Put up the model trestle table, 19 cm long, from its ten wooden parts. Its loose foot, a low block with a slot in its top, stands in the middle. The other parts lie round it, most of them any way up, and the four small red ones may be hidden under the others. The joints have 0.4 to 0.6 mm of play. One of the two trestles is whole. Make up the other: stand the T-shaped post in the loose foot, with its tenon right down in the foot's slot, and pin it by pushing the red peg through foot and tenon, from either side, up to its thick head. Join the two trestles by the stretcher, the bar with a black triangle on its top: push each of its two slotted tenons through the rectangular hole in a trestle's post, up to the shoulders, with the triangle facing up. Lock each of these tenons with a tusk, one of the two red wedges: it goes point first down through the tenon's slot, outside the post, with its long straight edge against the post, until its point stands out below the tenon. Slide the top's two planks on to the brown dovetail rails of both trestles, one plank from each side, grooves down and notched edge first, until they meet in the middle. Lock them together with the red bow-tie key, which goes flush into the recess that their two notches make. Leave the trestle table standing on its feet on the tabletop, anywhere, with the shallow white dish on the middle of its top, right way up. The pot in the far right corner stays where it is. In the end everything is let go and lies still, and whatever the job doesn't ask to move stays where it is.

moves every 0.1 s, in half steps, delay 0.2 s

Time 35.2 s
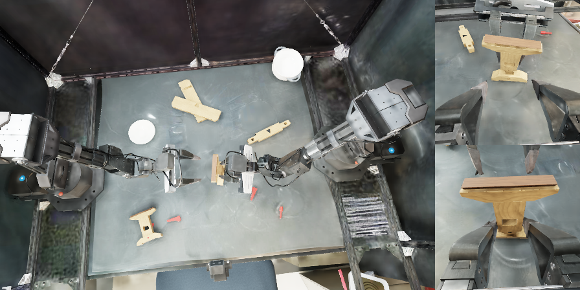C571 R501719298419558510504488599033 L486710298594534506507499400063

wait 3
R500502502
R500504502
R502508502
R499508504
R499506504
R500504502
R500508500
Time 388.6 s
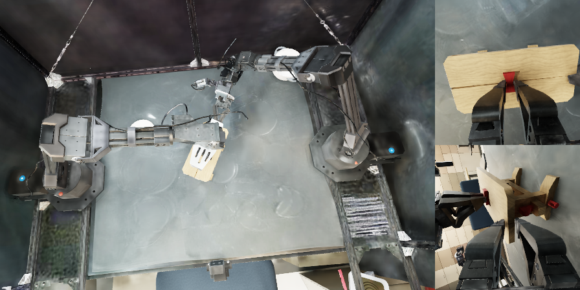C571 R499705331469539413513592537013 L489702312482598510538497592010

L508506515
L508506515
L506508515
L504508513
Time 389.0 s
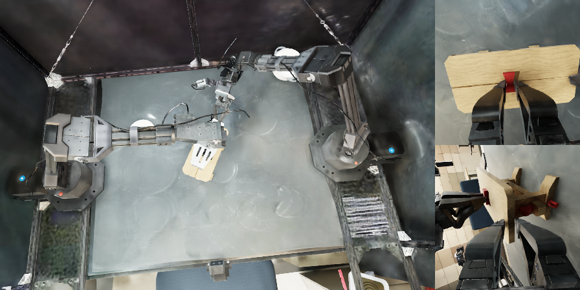C571 R499705331469539413513592537013 L490702312481598509538499592010

L502506512
L501506510
L501506508
L501504508
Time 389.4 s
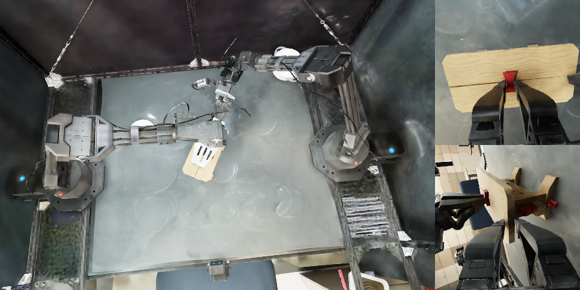C571 R499705331469539413513592537013 L490702313481598509538499592010

L499506508
L499506506
L499506506
L500500502
L500498500
L500494500
L500490500
L500488500505500493492
L502488500510502485492
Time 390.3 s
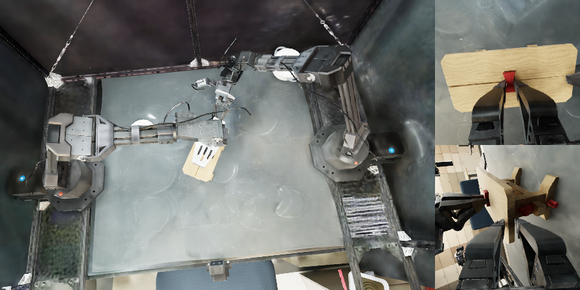C571 R499705331469539413513592537013 L490702313481598509538499593010

L504484499518502474492
L506480499522502469492
L506482499520502472492
L503482496515502478492
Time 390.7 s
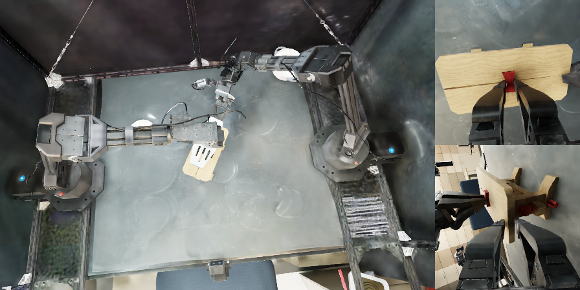C571 R499705331469539413513592537013 L491701314489598515537490592010

L500486488510504487492
L500486486505504493492
L500486486
L498488488
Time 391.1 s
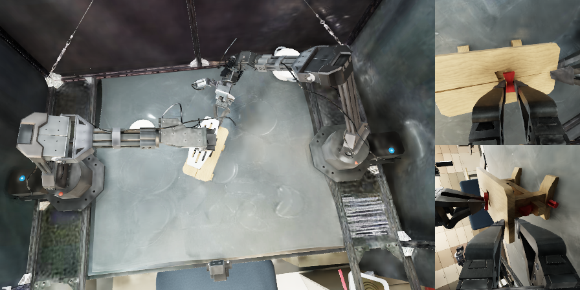C571 R499705331469539413513592537013 L492701316500597523536478591010

L498488488
L498490488
L499490490
L499494494
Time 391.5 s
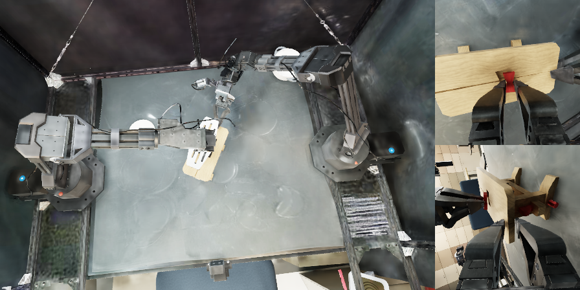C571 R499705331469539413513592537013 L491700316501597524536477591010

L501498496
hold
hold
hold
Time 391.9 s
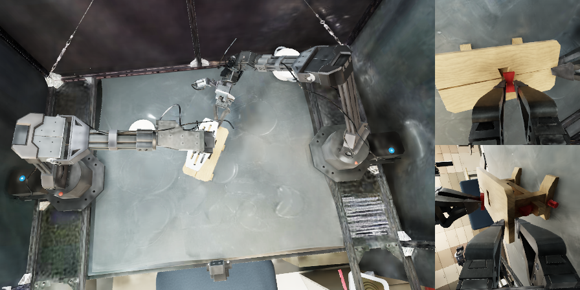C571 R499705331469539413513592537013 L491699314502597524536477590010

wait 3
L500502500
L501504496
L501506496
L501506496
L501506496
L498504498
hold
hold
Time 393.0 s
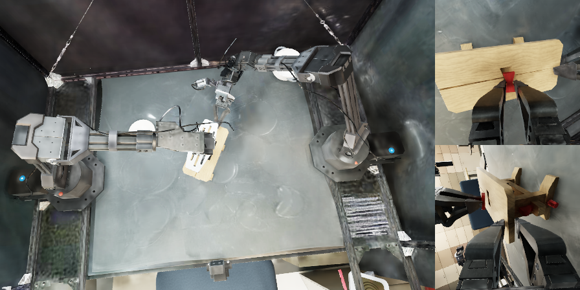C571 R499705331469539413513592537013 L491700314502597524536477590010

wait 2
L500502500
L500504500
L500506502
L497510504502500502492
L499510506
L498510502
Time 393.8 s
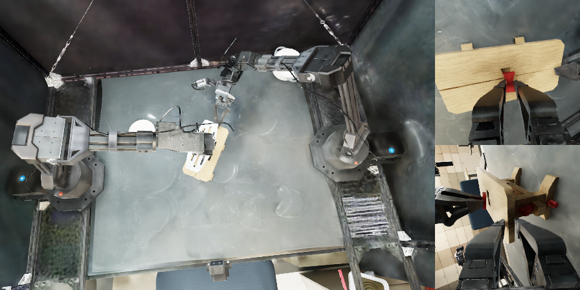C571 R499705331469539413513592537013 L491700314502597524536477590010

L498510500
L500510502
L500510502
L500508502
L500510502
L500508502
L500504500
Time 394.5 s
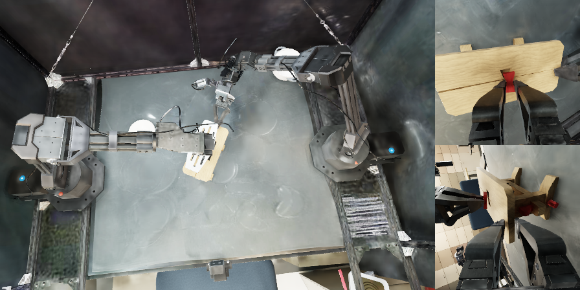C571 R499705331469539413513592537013 L491701314502597525536476590010

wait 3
L500500498
L499500496
L495500493500500502492
L493500493
L493500491499500504492
L493498493
L495498493
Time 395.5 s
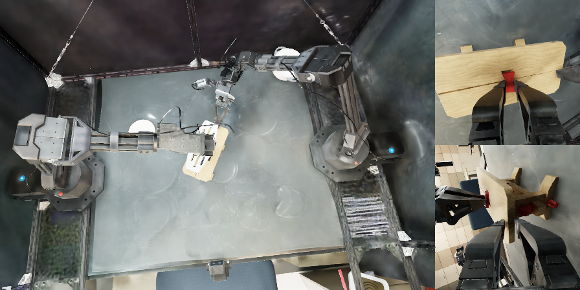C571 R499705331469539413513592537013 L491701314501597525536477590010

L497500494
L499498494
L499498494
L499500496
L499498494
L499500494
L499500494
L501498494
L499498496
L499500494
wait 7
L500500500497500504492
L500504500495500507492
L502504500488500512492
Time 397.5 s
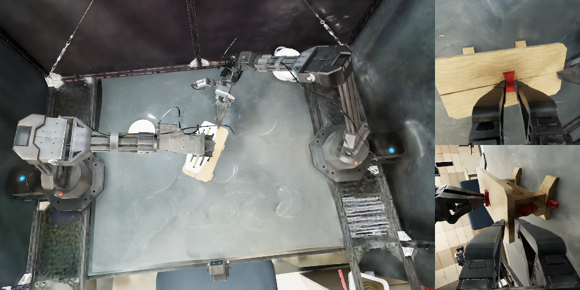C571 R499705331469539413513592537013 L490701313499597525536477590010

R501500504 L503504506484500516492
R503500506 L503506508481500518492
R503500505 L503506508481498520492
R503498505 L505506509484498516492
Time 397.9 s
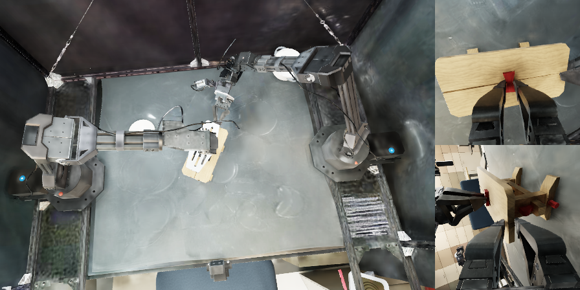C571 R499705330469539413512592537013 L490701313492598519539486591010

R501500504 L505506509486498512492
R501500504 L503506508491498507492
R501500506 L503506506
R501500504 L503504508
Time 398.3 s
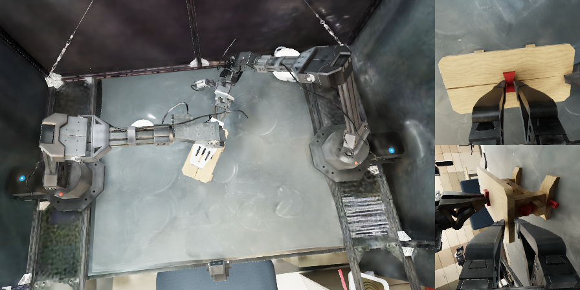C571 R499705330469539413513592537013 L490702313483598510539497592010

L504506513
L504504515
L506506515
L504506513
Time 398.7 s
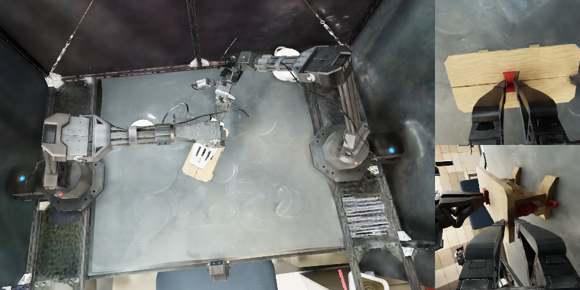C571 R499705331469539413513592537013 L490702312482598508539499592010

L504504513
L502506512
L503500506
L502496502
L502494502
L502490502
L505488507505500491492
L509486509512500484492
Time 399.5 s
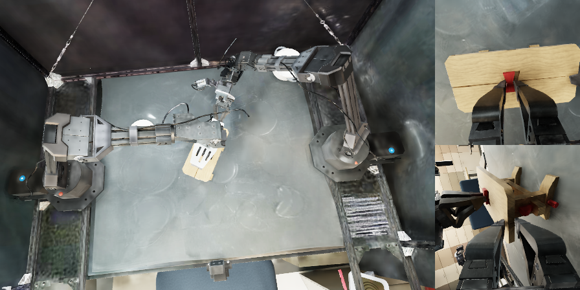C571 R499705331469539413513592537013 L490702312481598508539500592010

L510482516520500474492
L510482517524500469492
L507482519520498470492
L508482517515498476492
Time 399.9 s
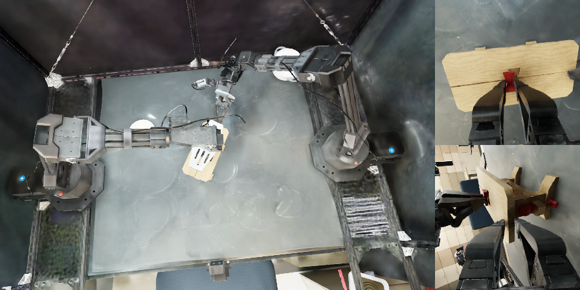C571 R499705331469539413513592537013 L491701312490598515540490591009

L504484517510498487492
L500486514507498493492
L500486512503498494492
L501484510503498494492
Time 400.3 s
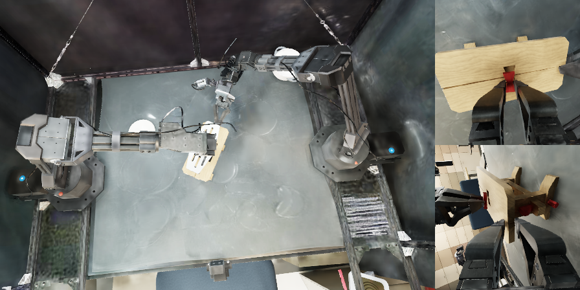C571 R499705331469539413513592537013 L492701312500597522538480590009

L500486512
L498486512
L499488508
L501492508
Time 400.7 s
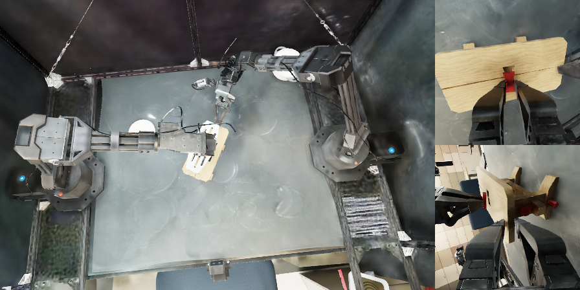C571 R499705331469539413513592537013 L491700313501597523538478590009

L499498506
L499500504
L499498504
hold
L499500504
L499500504
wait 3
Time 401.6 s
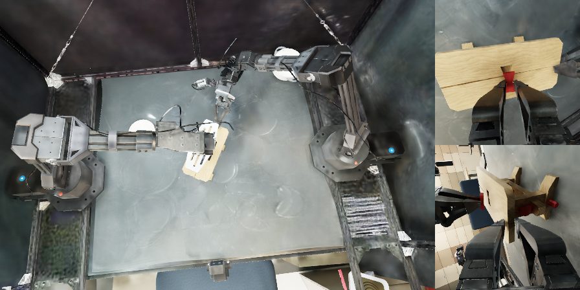C571 R499705331469539413513592537013 L491699313502597524537477590009

hold
L500502500
hold
L498504502
L498506502
L497506504
L497506504
L498504502
hold
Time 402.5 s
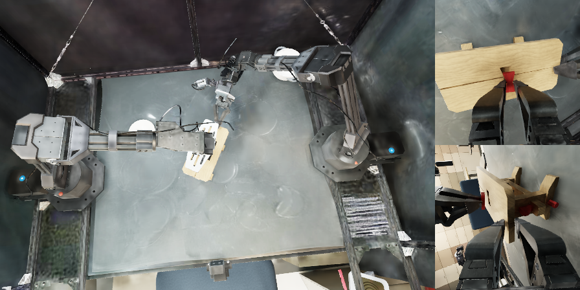C571 R499705331469539413513592537013 L491700314502597524537477590009

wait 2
L498502500
L500504502
L500506500
L500508500
L498508500
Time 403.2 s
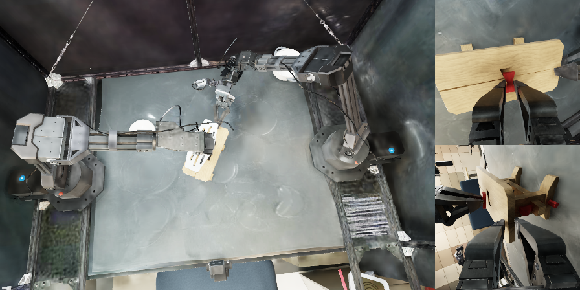C571 R499705331469539413513592537013 L491700314502597524537477590009

L498508500502500502492
L500506500
L500504500
hold
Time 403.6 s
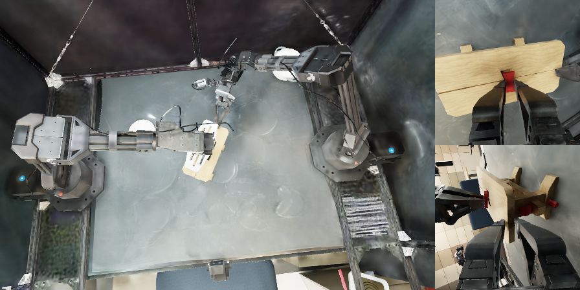C571 R499705331469539413513592537013 L491701314502597524538477590009

L501506496
L500504498
L500504498
L502504498
L503504496
L502504498
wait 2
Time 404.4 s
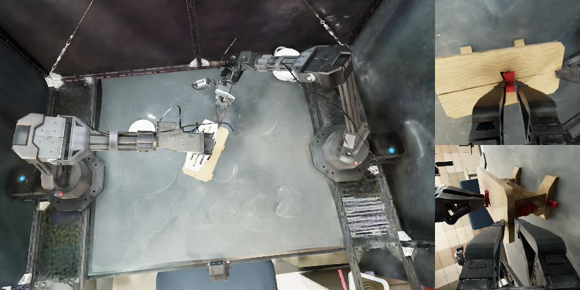C571 R499705331469539413513592537013 L491701314501597525537477590009

hold
L500498498
L497498495
L497498495500502502492
L497498494501502504492
L497500494503500510492
L501498494506500513492
L501500492505500511492
L501500492503500508492
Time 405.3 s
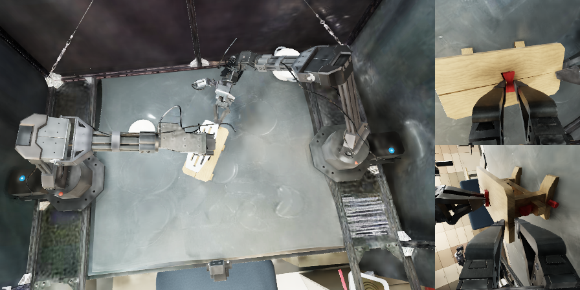C571 R499705331469539413513592537013 L490701314497597526538477590009

L501498494
L499500492
L499498494
L501498494
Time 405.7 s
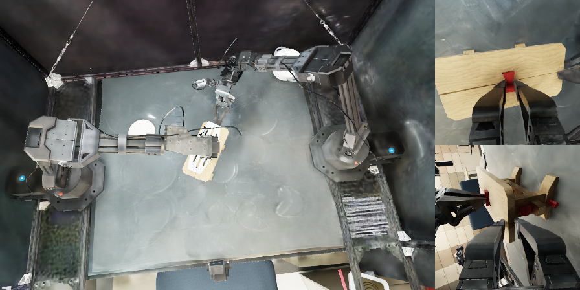C571 R499705331469539413513592537013 L490702314492596527538478590009

L499500494
L501496494
L501498494
L499500494
L499500496
L499500496
L501498496
L501498496
hold
L500500498
hold
L501502496498500502492
L499502496495500503492
L500504498489500507492
L499506504483502508492
L500508512481500509492
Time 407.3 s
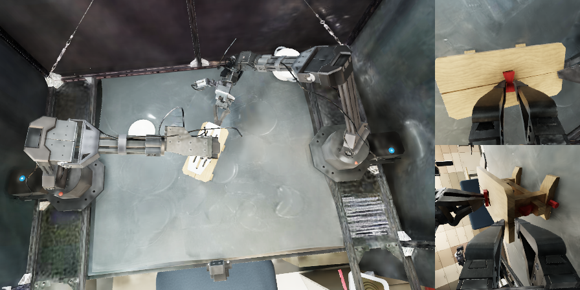C571 R499705330469539413513592537013 L490701312491596526539479590009

L499508522481496509492
L498508526483494508492
L498508526485496508492
L498510526489496507492
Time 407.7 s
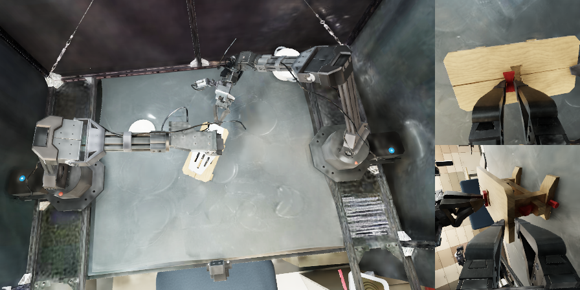C571 R499705331469539413513592537013 L491701310487598515542492590009

L500508526495496503492
L498508526
L498508526
L498508526
